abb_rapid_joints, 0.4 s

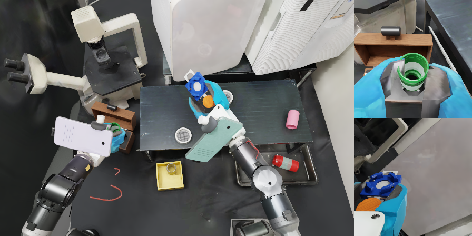R joints 16 57 -45 80 12 5, 392 -132 313, 91 39 -13, 34 -55 76, 63. L joints -25 64 -59 13 44 124, 350 162 161, 74 -23 -63, -31 -95 -1, 33. Camera 57 -44 910, 40 -2 -92, -5 -100 0
T_ROB_R: MoveAbsJ [15.5,56.8,-45.2,80.0,11.7,5.3], vmax, fine, tool0;
T_ROB_R: g_MoveTo 62.9;
T_ROB_L: MoveAbsJ [-25.5,64.2,-59.0,13.0,43.9,123.6], vmax, fine, tool0;
T_ROB_L: g_MoveTo 33.1;

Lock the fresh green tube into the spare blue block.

T_ROB_R: g_MoveTo 21.8;
T_ROB_L: MoveAbsJ [-25.6,64.2,-59.9,12.5,44.5,123.1], vmax, fine, tool0;
T_ROB_L: g_MoveTo 0.0;
